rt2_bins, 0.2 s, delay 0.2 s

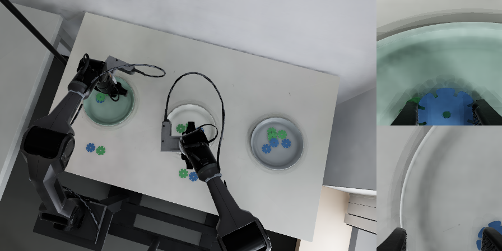R 299 -11 56, 0 2 -100, 97 26 1, 43. L 410 317 17, -2 5 -100, -11 -99 -5, 32. Camera 224 -37 986, 15 6 -99, 29 -96 -1

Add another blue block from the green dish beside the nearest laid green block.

0 140 128 128 129 128 123 138 129 128 136 127 126 128 188
